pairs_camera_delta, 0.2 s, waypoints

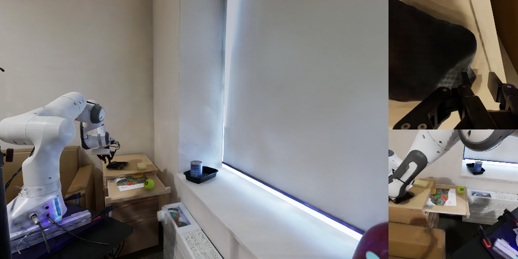R -710 266 1584, -4 87 49, -100 -1 -6, 31. Camera 524, 2 -99 -13

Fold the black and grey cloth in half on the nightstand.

position x=+1 y=+8 z=+1 rotation rx=-0.4 ry=-0.2 rz=-0.3 grip=+1
